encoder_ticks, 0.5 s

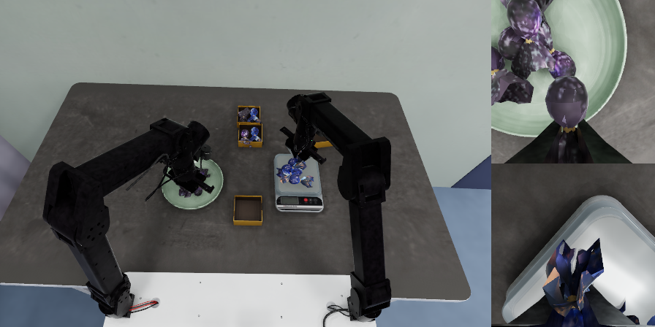R joints 17 130 114 -72 1 66, 432 -178 52, -1 0 -100, -76 -65 1, 12. L joints -27 101 80 -66 -1 6, 296 151 91, 0 0 -100, -56 -83 0, 13. Camera -105 -11 827, 55 0 -83, 1 -100 0
2246,3528,3346,1229,2055,2794,12,1742,3197,2958,1296,2039,2120,13

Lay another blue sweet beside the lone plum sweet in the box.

2248,3529,3431,1141,2056,2774,0,1633,3247,3015,1285,2034,1889,0
